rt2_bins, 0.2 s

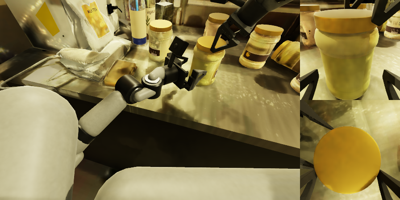R 520 -154 156, 27 37 -89, 81 -58 1, 86. L 496 -85 84, 51 -86 -8, -86 -51 0, 89. Base. Camera 63 59 377, 68 1 -73, 1 -100 0

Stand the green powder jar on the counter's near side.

0 128 128 128 128 128 128 64 128 126 130 127 127 128 3 128 128 128
